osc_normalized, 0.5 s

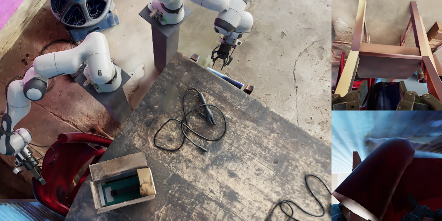R 113 -932 -83, 96 -18 -21, -21 2 -98, 88. L 372 311 -286, 24 -74 -62, 95 31 0, 57. Camera 671 -555 2015, -15 18 -97, 75 66 0

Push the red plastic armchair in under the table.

[-0.272, 0.001, -0.016, 0.018, -0.014, 0.022, -1.00, 0.000, 0.000, 0.000, 0.000, 0.000, 0.000, -0.29]
